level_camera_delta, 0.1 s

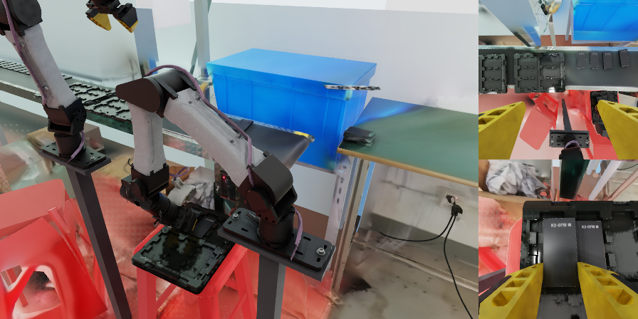R -166 627 706, 29 82 49, 89 -5 -45, 43. L -363 129 1013, 22 89 40, 87 0 -49, 94. Camera 439, 0 50 86, 100 0 0

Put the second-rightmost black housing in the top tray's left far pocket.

R491503506502500503486 L500500500
